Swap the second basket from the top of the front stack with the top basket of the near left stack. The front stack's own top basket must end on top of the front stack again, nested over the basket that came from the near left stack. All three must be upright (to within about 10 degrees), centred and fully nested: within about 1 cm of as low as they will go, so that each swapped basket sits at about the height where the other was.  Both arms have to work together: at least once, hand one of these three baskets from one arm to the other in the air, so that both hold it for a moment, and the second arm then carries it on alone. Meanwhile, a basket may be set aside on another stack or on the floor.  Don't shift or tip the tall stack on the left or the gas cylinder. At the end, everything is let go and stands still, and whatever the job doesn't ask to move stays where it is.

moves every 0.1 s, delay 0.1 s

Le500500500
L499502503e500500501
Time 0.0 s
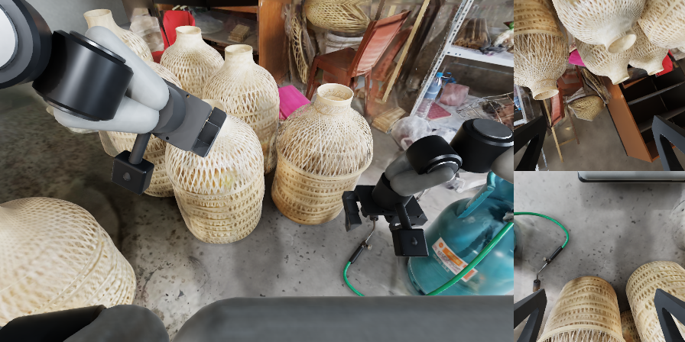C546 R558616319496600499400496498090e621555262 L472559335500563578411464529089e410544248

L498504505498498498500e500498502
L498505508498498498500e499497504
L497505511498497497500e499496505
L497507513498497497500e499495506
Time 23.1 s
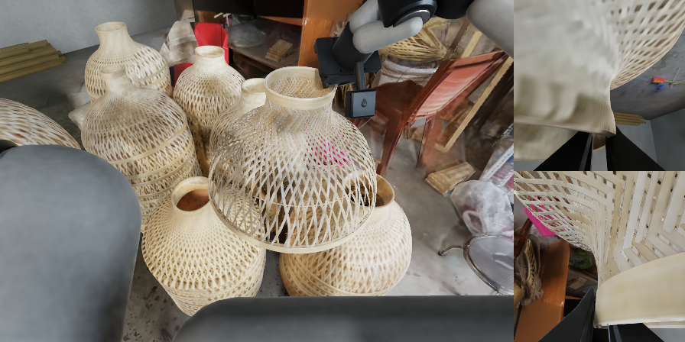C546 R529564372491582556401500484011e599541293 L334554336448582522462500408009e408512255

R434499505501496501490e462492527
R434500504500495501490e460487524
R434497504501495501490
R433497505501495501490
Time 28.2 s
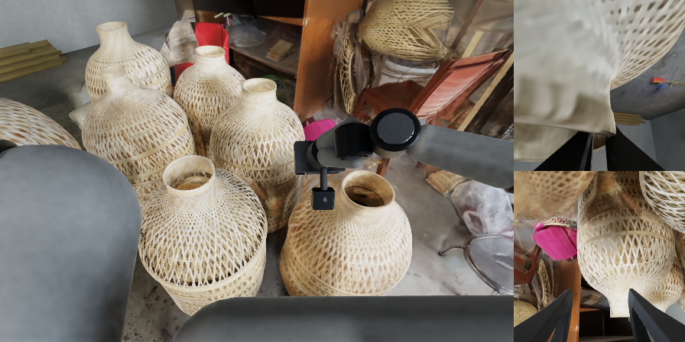C546 R532610361498582558400499498046e605552283 L334554336448582522462500408009e408512255

R566501485500509499500
R566500485500509499500
R566499485500509499500
R561499485500509499500
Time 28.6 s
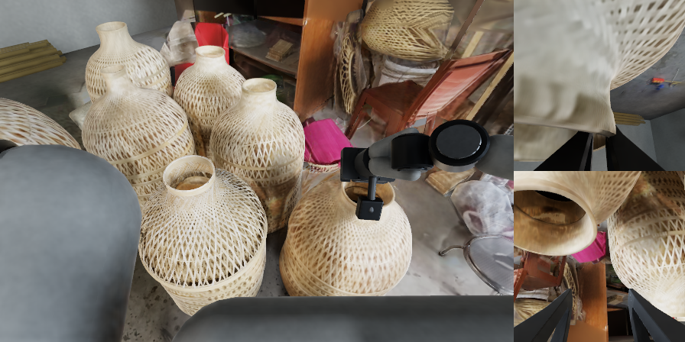C546 R557611356505582557400499510046e614539269 L334554336448582522462500408009e408512255

R556499486500508499500
R540499489500506500500
R529500491499504500500
R514499496
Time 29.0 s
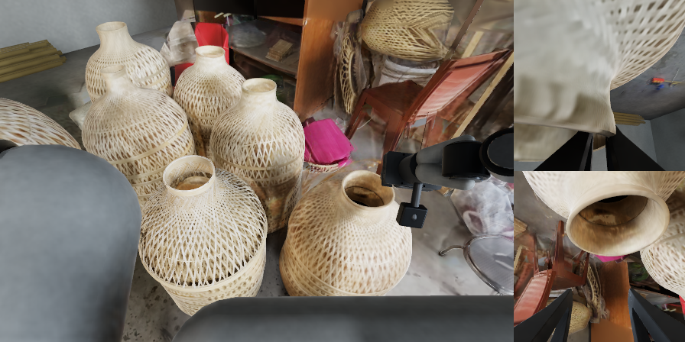C546 R576611351511581557402500519046e616527259 L334554336448582522462500408009e408512255

R506499498
R502500499
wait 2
R505508506
R510516513
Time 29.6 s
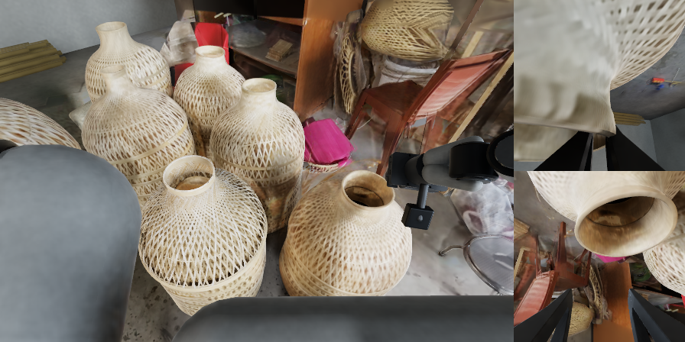C546 R579611351512582557402500521046e616528259 L334554336448582522462500408009e408512255

R514529523
R513534529
R511538527
R506538520
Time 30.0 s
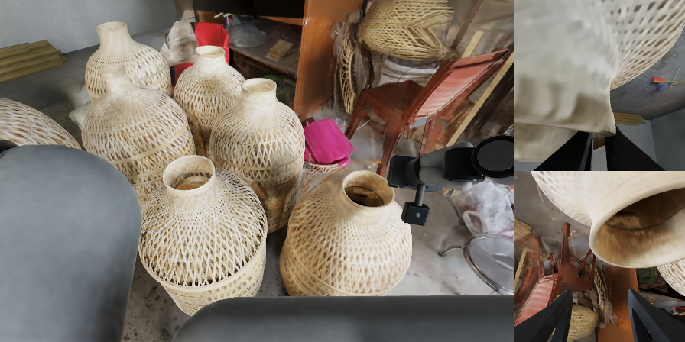C546 R586622360513582556402501521046e616537264 L334554336448582522462500408009e408512255

R501534513
R500530509
R498525505
R498522504
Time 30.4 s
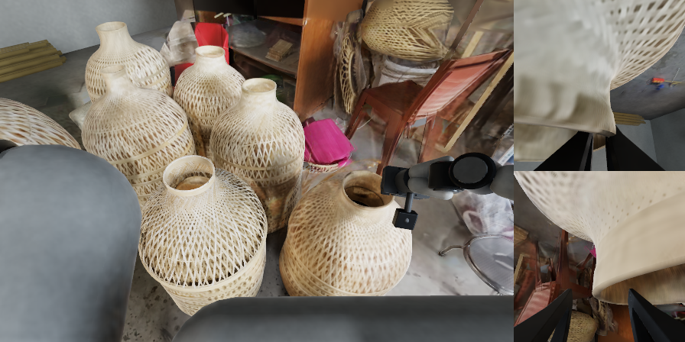C546 R588636365512582556402500521046e614548269 L334554336448582522462500408009e408512255

R497512503500500500460
R498504502501500500460
R499499503501500500468
R501498503501500500485
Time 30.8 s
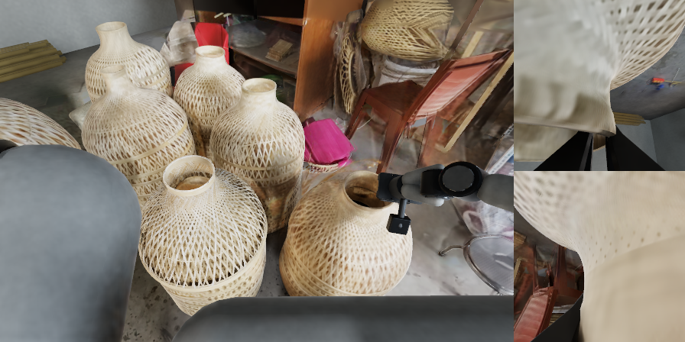C546 R587641365511582555402500521016e613552270 L334554336448582522462500408009e408512255

R500498503501500500485
R501498502501500500486
R501498502
R500498502
R499498502
R499498502
R500498502
R500498501
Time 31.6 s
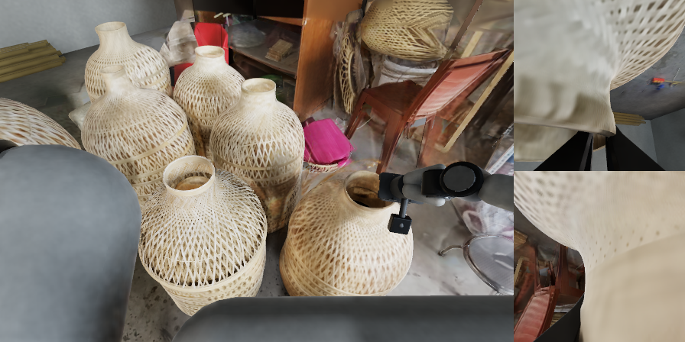C546 R588640365512582556402500521014e613552270 L334554336448582522462500408009e408512255

R498499501
hold
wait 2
R499489500
R499478500
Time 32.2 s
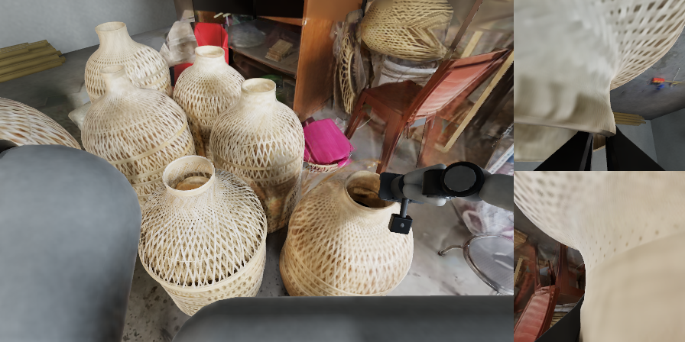C546 R588640365512582556402500521013e614551269 L334554336448582522462500408009e408512255

R498458500500501500490
R501446500500502499490
R503439499500503498490 L511500503500503500491
R507437498500503498490 L523500506500506500491
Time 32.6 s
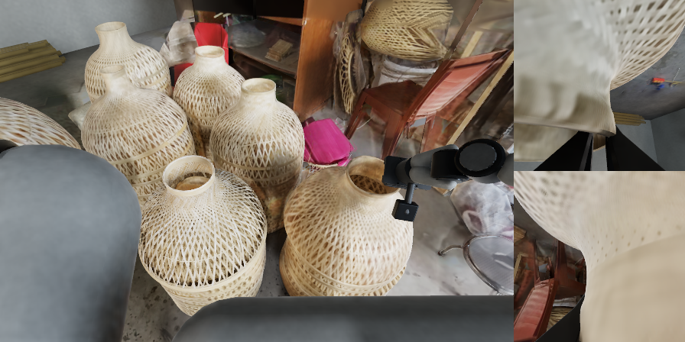C546 R586622365511582556403498523012e615540267 L336555336448582522460500408009e409510254

R505435498500502498490 L540496512501510501491
R507434499500503497490 L549492515501512501491
R510434497500504497490 L558490518502515500491
R512435496500504498490 L558491517502515501491
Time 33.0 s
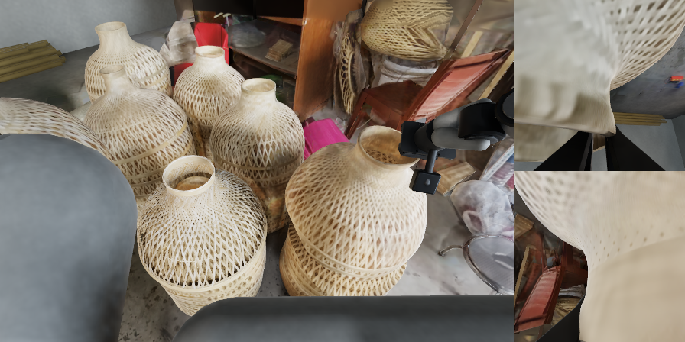C546 R586600365513582556403498525012e615527263 L352556340452583529447499415009e412504249

R524440492500507498490 L560494517501515501491
R533444489500510498490 L560496517501515500491
R547456484499513498490 L560496517501515500491
R557465483499514498490 L560496517501515500491
